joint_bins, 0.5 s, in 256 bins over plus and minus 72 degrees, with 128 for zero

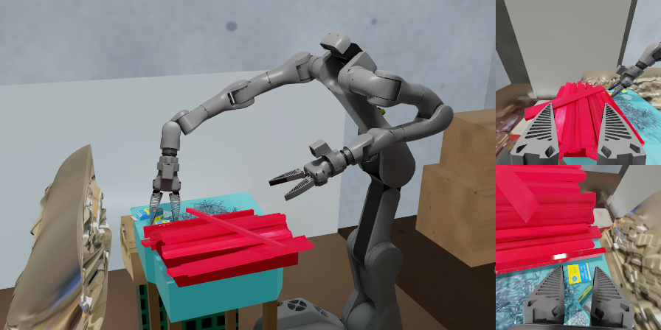R joints 20 -12 -82 -38 24 -23 51, 691 -4 31, 23 43 -87, 96 -23 13, 76. L joints 126 -7 -7 -164 -2 17 -10, 350 254 209, 94 -1 -33, -1 -100 -1, 119. Camera 992 1679 865, -33 -88 -34, -94 35 0

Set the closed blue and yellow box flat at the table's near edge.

128 130 128 132 128 130 129 78 128 128 128 128 128 128 128 252
